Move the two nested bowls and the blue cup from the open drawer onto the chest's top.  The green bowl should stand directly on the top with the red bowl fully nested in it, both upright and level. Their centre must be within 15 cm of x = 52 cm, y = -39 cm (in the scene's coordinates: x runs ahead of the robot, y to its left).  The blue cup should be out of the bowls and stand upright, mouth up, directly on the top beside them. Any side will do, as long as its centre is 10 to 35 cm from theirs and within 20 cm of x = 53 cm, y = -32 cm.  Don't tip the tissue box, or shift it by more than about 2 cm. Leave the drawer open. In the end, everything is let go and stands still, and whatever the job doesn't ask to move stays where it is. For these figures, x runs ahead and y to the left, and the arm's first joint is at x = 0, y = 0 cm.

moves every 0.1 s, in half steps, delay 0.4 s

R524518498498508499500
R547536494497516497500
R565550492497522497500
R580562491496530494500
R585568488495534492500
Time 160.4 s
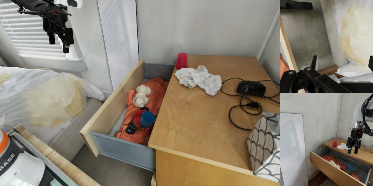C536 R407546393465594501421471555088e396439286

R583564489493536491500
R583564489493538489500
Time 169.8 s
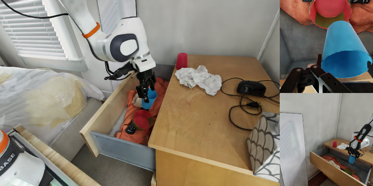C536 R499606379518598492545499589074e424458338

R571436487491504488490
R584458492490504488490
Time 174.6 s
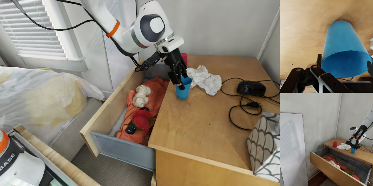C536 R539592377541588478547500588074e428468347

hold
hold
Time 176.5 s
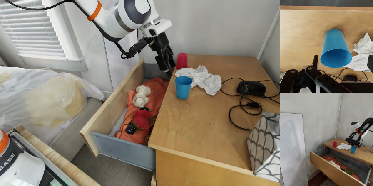C536 R524579384540591485532501595079e419455336

R403520491506444524493
R407526492506446524500
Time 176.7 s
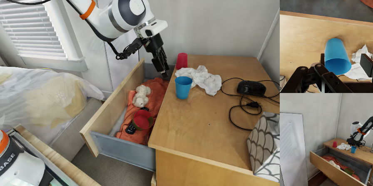C536 R517580384537592490520503598059e418452332

R414532492506446524500
R418536492505446521500
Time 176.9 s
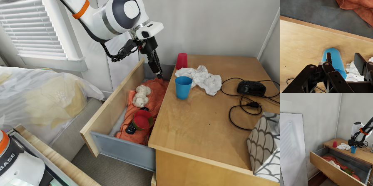C536 R510581384533594495507503600041e418450328

R424542492505444521500
R431546492503444520500
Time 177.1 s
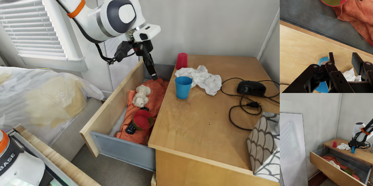C536 R504583384528596500493502600037e418448325

R437552492504444518500
R445558493504446518500
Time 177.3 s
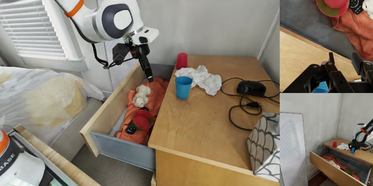C536 R499586385522597504480500598037e419448323

R451568493504446518500
R456578493502446518500
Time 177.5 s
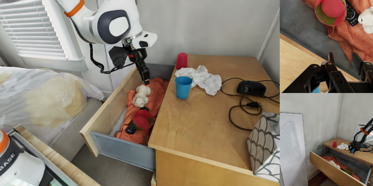C536 R494589385516598508467498594037e420448323

R462586495501446520500
R468590501501446520500
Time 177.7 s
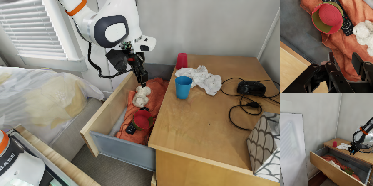C536 R489592386509599511454494589037e422448323

R473598505501446520500
R476600506501450522500
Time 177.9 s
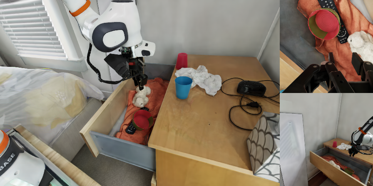C536 R486596385503599513443491582037e424450324

R481584506501460520500
R485574505501472515500
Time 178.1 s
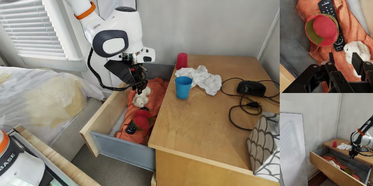C536 R483602385497599514433488573037e428452325

R487562506500480513500
R485554505500484511500
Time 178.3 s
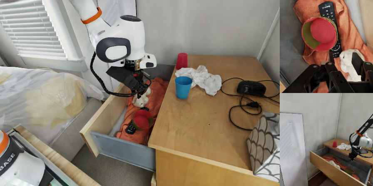C536 R481608385492599514424485564037e432455327

R485546505499488508500
R486538503499490508500
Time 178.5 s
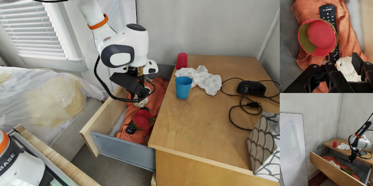C536 R480615385487598513419482556037e437459330

R489532500500492506500
R491526501500494506500
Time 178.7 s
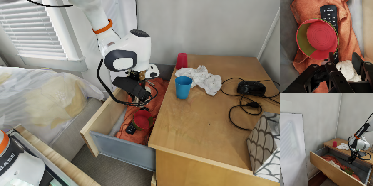C536 R480619385485598512417480552037e440462331

R492524499500494506500
R492524499501494504500
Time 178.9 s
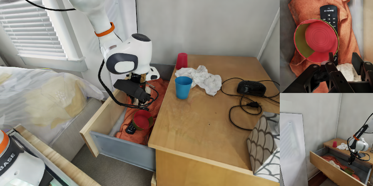C536 R480622385483598512416479550037e442465333

R490524498501494504500
R491518497499496504500
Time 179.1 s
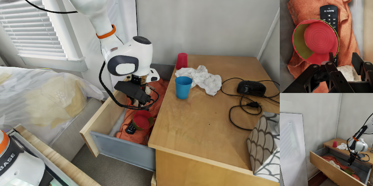C536 R479625386482598512415479549037e443466333

R492514497
R492508497
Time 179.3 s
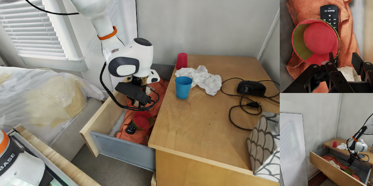C536 R479626386481598512415478548037e444467334

R492506497
R492504497
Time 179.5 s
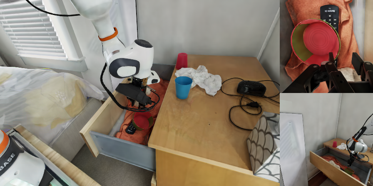C536 R479627386481597512415477547037e445468334

R493504495
R493504495
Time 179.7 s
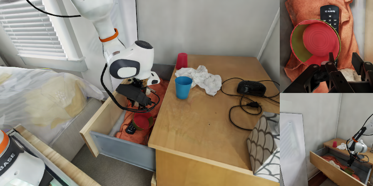C536 R479628386480597511415477547037e445469334

R492502497
R494502498
R496500499
hold
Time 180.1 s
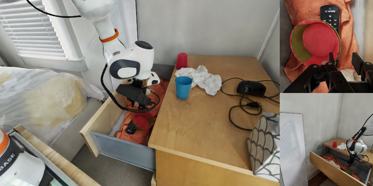C536 R479628386480597511415477547037e446469334

hold
hold
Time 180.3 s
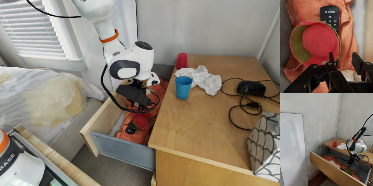C536 R478629386480597511414477546037e446469335

hold
hold
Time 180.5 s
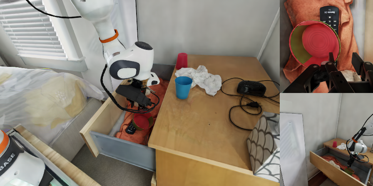C536 R478629386480597511414477546037e446470335

R496526501497502497500
R490556505495504492500
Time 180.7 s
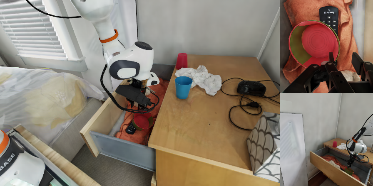C536 R478629386479597511414477546037e446470335

R487576508494506487500
R490588511492510482500
R494582511495510485500
R500572511496508488500
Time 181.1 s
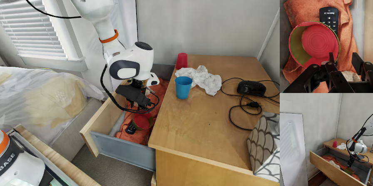C536 R477630385479597510414477546037e446470335

R509552512499508491500
R514536509500508494500
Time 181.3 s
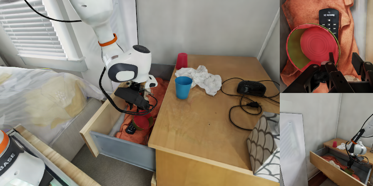C536 R476634386481598509414479546037e446473338

R516522508502508494500
R514512507502506494500
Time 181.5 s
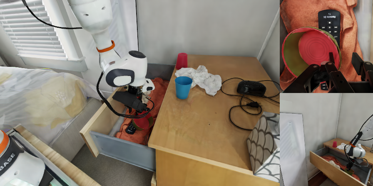C536 R474640386483598507414482547037e446477342

R511506506502506494462
R509504503502506494462
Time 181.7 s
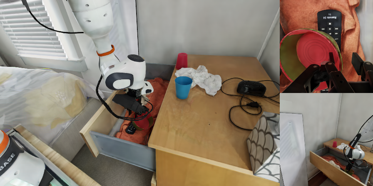C536 R473644386484599506414483548037e446480344

R509504503502506494465
R509504503502506494475
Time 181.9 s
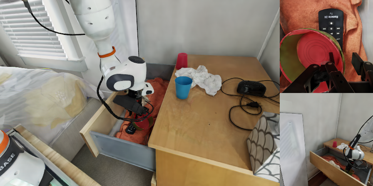C536 R474645386484599506414483548037e447481344

R506506502501506496485
R502504501501504498494
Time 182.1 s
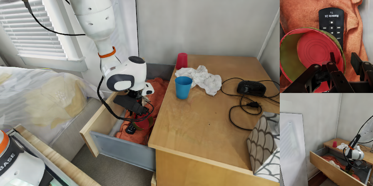C536 R474645387484599506414483548029e447481344

R500504500501502498494
R501504498501502498494
